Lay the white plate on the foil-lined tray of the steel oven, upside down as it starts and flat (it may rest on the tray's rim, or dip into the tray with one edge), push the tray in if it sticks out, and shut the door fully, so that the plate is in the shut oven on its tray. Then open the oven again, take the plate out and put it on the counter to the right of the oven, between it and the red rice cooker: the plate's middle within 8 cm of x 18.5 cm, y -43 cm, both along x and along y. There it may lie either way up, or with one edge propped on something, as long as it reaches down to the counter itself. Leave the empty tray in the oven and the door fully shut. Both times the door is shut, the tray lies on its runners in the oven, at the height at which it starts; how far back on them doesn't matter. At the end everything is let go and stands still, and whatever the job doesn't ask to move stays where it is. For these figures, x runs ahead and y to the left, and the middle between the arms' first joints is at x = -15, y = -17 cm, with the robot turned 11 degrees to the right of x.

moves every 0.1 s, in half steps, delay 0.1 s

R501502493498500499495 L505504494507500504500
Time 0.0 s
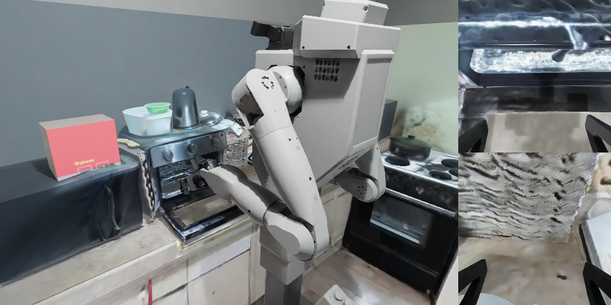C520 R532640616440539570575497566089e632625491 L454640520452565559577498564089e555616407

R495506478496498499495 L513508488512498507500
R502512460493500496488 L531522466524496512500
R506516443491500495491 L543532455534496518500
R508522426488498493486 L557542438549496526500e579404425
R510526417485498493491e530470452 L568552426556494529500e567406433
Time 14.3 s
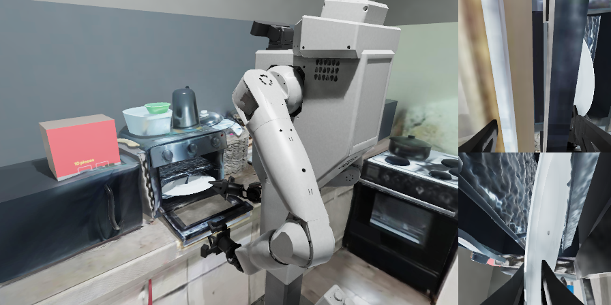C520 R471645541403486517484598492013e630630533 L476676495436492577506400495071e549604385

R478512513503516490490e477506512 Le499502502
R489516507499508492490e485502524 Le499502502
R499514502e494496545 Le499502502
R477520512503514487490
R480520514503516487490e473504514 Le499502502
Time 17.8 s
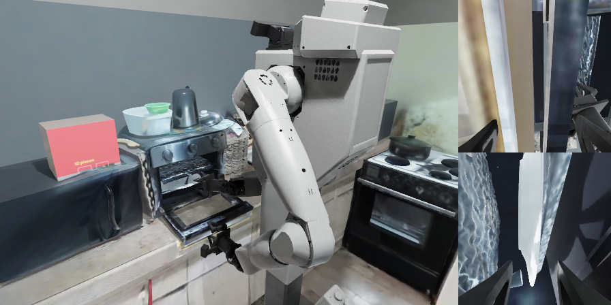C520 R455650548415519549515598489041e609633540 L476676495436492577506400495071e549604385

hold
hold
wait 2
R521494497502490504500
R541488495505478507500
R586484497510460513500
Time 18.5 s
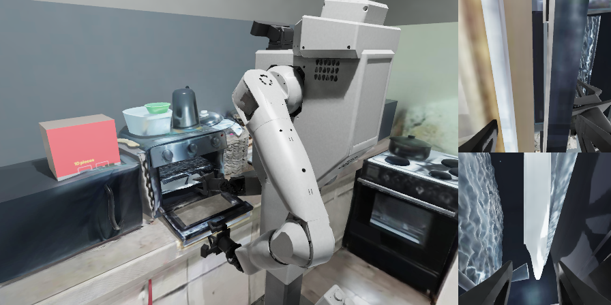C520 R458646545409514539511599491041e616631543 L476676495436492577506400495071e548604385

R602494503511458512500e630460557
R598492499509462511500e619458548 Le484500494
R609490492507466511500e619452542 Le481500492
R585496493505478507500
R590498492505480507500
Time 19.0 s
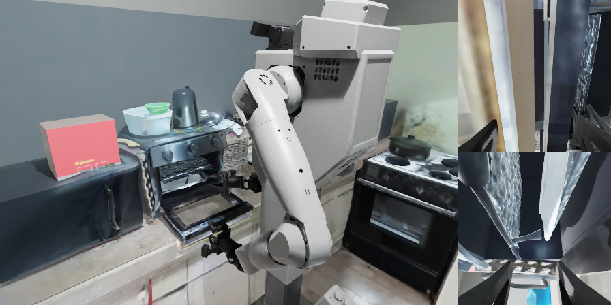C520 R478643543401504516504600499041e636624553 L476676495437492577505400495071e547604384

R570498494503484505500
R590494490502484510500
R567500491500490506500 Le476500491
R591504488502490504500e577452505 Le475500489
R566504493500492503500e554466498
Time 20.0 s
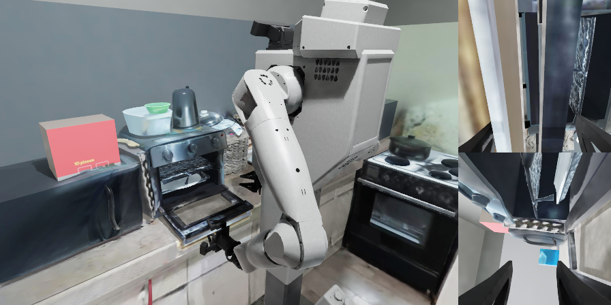C520 R514639540401489499489599500041e666603561 L476670495436492576506400494071e544601380

R603514521 L504394498506502505500
R563510519501502496500e540454502 L502392501506502505500
R524498512e518484494 L497392510506500505486
R505496497 L490396518506500505486
R502502488 L481402531505500504473
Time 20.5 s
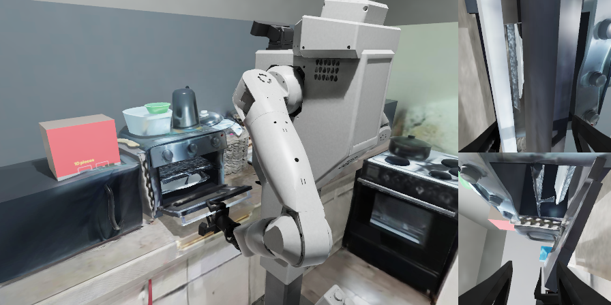C520 R529641544400492500492600501041e676592564 L474645496436486575510401489056e541593372

L474408541503502503481e456494484
L463414550503502503472e443510494
L457420558504502501483
L454432561504500501489
L455440559502500501495
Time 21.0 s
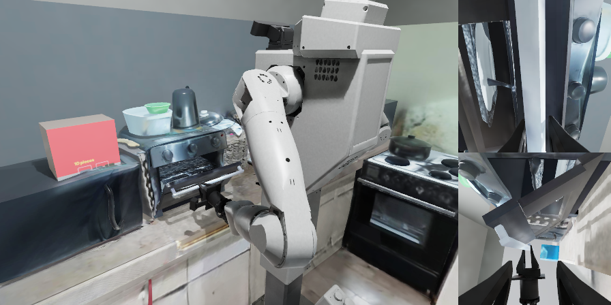C520 R529641544400492499492600500041e676592564 L463624510437484576511401488018e531595372

L460454553500500500494
L467464548
L474472541503502500495e452528520
L476480535e453524518
L480486527500500500506
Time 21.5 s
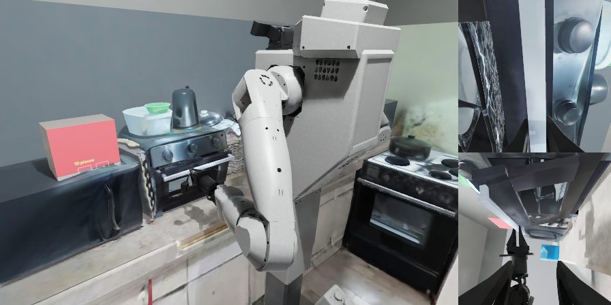C520 R529641544400492499492600500041e676592564 L455617519437483576511401487015e525602377

L485490521
L493496512500500500514
L495498509500500500507
L498498506500500500513
L503502503500500497508e484496497
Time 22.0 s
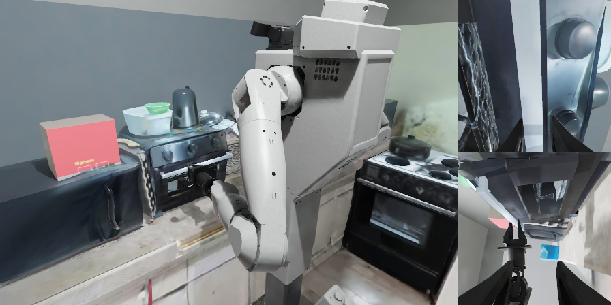C520 R529641544400492499491600500041e676592564 L453615522436482575512402487026e521604379

L504504501500502497506e485496496
L504504501
L504504501
hold
hold
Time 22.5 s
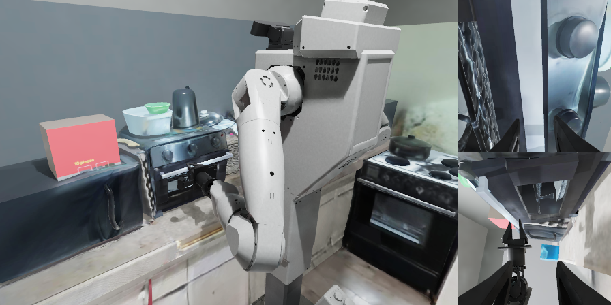C520 R529641544400492499491600500041e676592564 L453616522437483576511401488031e520604379

hold
hold
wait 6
L498500499500500500486
L498500499500500500486
L497500497500500500475
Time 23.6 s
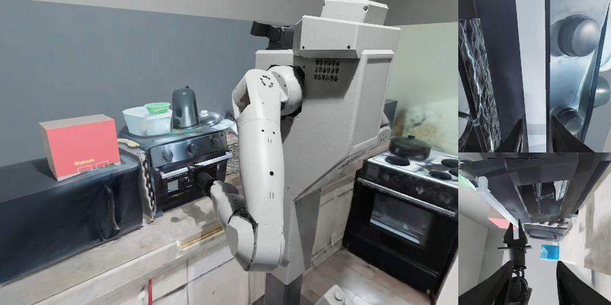C520 R529641544400491499491600500041e676592564 L453616522437484576511401488016e520604379

L497498497500500500484
L501500493500500503486
L505504488502498504486e492490491
L519512471506498508486e507482482
L532520453509498511490
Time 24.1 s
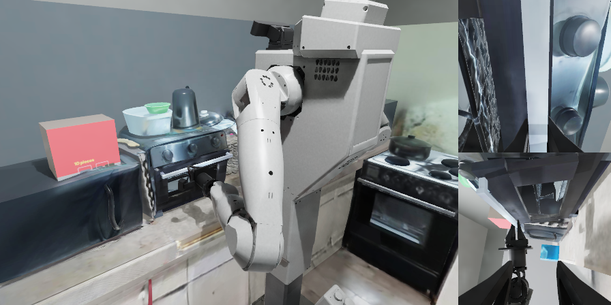C520 R529641544400491499491600500041e676592564 L455617520437481576511402484015e521603377

L545536441508498512490
L550546435508498512490
L546552437511496512490
L542554441509496511490
L530546455505496507490
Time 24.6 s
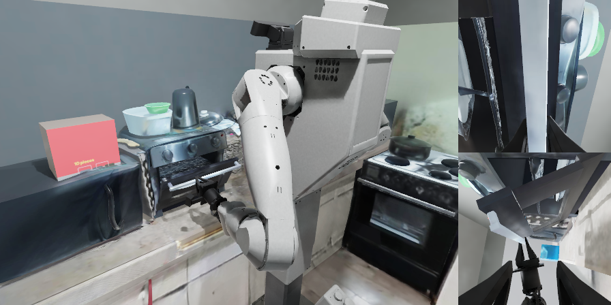C520 R529641544400491499491600500041e676592564 L465626508441466574521406473018e526598374

L522538464502496504490
L511518478491496495517e487476478
L505506488479496485517e470462464
L501496496471498478540
L496480505473500480531
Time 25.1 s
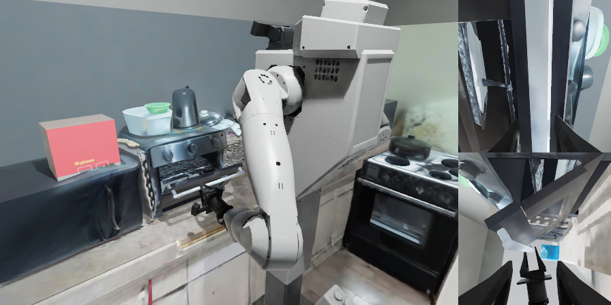C520 R529641544400491499491600500041e676592564 L468631504437483575511401487052e524593369

L494480510472500477534
L493484512472502477520e431466473
L483496520474502478512e418482486
L476504532473502480500
L478510529480502486500
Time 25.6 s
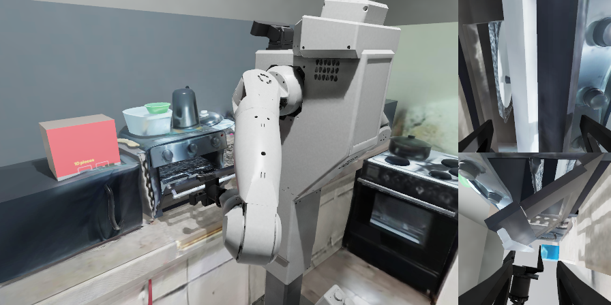C520 R529641544400491499491600500041e676592564 L465631508437514576492401512081e514587365

L481510523488500490500
L500528500494500495495
L515538482500500500495
L528550464505500504492e522488490
L536556457506500505495e525488489
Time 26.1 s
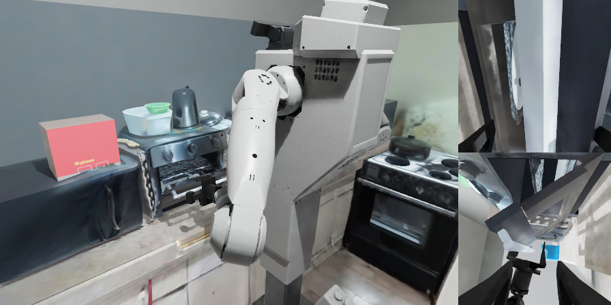C520 R529641544400491499491600500041e676592564 L465636507437514576492401511072e511589366

L536568457508500506494
L532568459509498508500
L528572464508498506500
L524572468508498506500e518518513
L519572477508500506500e507526519
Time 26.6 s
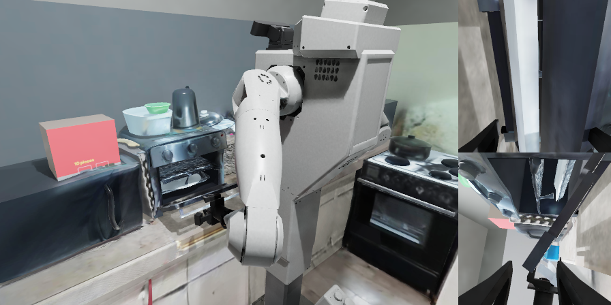C520 R529641544400491499491600500041e675592563 L474653498436504577498400503068e519591368

L511574483506500505500
R483500496 L499568489508498506500
R465500489500498500500 L506570492508498506500
R423500482 L508564496507500504500
R434496489 L503536500
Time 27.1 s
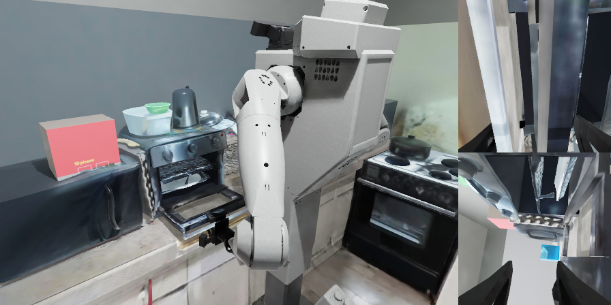C520 R523641542400492499492600500041e673596562 L476669494436496577503400498068e522597372

R417496487500500500500 L500532500503500503500
R442498491 L500516503505500504500
R425506502501504496500 L497526500503498503500
R440502507501506496500 L500514503e494512510
R417502511501510496500e444558461 L502518504503500503500e496516515
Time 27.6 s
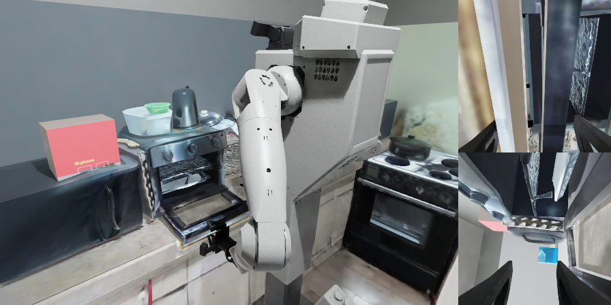C520 R506642540400496500496600500041e662608557 L476675494436494576505400496068e524601376

R435500508500508497500e456544465 L500512503
R417510511499512492500e439554461 L493510499
R433504509500508494500 L496504502
R417500514501510496500 L499504502
R434500513501508496500
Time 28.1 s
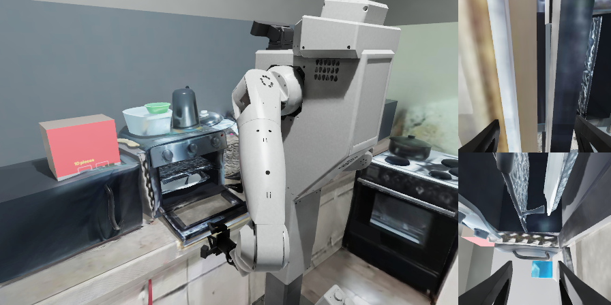C520 R489642541400500507500600499041e649619549 L476676495436493576506400495068e524603378

R428510517499516492500
R445504509498514496500e451532462
R434504504497518495500e436538449
R450506500497514495500
R448512503495522490496
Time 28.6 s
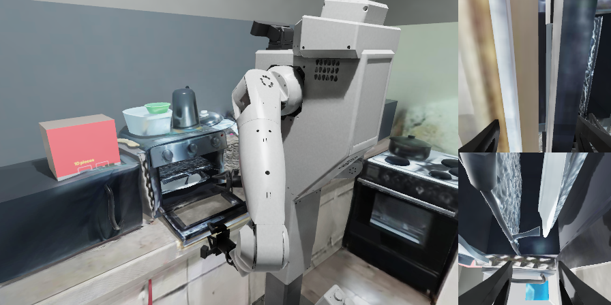C520 R473645544403509522508600497040e635627542 L476677494436493577506400495068e524603378

R461504503497520495500
R477504502497510497500e472510490 Le494500500
R493500499e489500522 Le494500500
R475508511500516494500
R479510516500516494500e465508504 Le500500500
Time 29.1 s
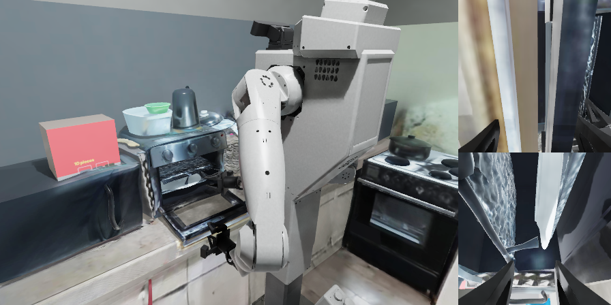C520 R469646546406512531511599495037e627630539 L476677495436492577506400494068e524603378

R477504499497510497500
R487494494e481502516 Le500500500
R495498503e488498529 Le500500500
R498500509e491494542 Le500500500
R476504513501516496500
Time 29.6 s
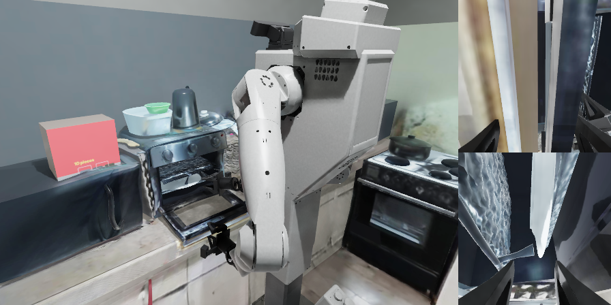C520 R464645544407513535511599492037e622631541 L476677495436492577506400494068e524603378

R478508513500516494500e463508497 Le500500500
R484504497497506497500e475502511 Le500500500
R470502493498512496500
R475502511500516494500e459506502 Le499500502
R479502509498510499500
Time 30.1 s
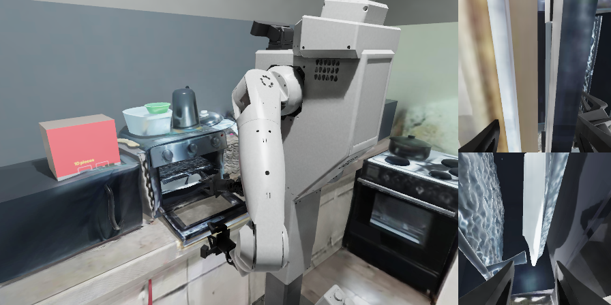C520 R460650546414520547517598489037e616632543 L476677495436492577506400494068e524603378

R489492504e486500504 Le500500500
R493500502498504499500e488502498
R499508502
R500506500
R502506501
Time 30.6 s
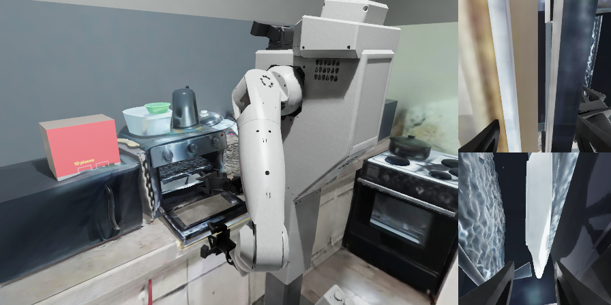C520 R458647547414518548514598488037e611633542 L476677495436492577506400494068e524603378

R502506501
R503506503
R502504501
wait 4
R492502506500502500500
R485504511500506500500
R469508521501510498500
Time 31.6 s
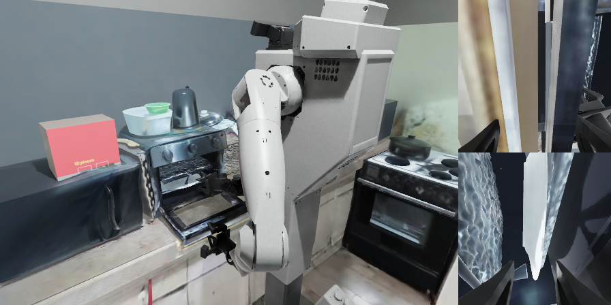C520 R457650547416520551516598488037e609633541 L476677495436492577506400494068e524603378

R457506526502512501500
R457502526502510501489
R462500526502506501489
R476498513500502500494e479504472
R485500508e490504471
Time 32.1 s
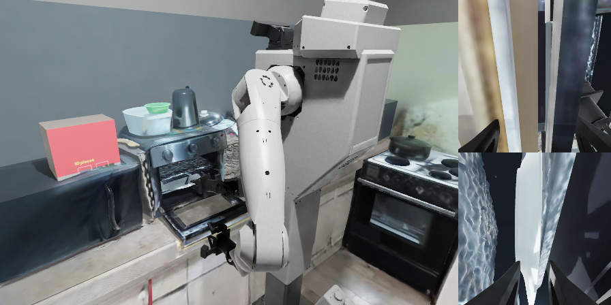C520 R449651553419519555515598488026e602634539 L476677495436492577506400494068e524603378

R495498496499500502474
R499504489499498502474
R500504494498500499485
R500510494497498497486
R500510494497498497486
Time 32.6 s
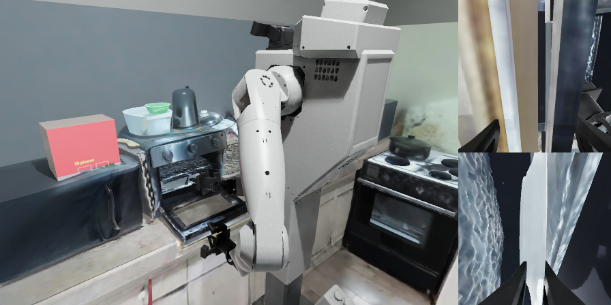C520 R449649555420516557512599489014e601634536 L476677495436492577506400494068e524603378

R500510494497498497486
R508508491500496500490
R508506491e508498515 Le502500501
R513502488502494504490
R506498487502494504490e511498509 Le500500500
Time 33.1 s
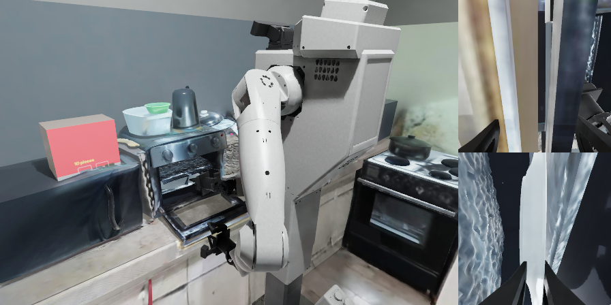C520 R449649554419515556511599489014e603634537 L476677495436492577506400494068e524603378

R520492486508492512490e531498500
R535486477512488520490
R530494480507490514490e538496511 Le500500500
R535484483509490518490
R539474485511486525490
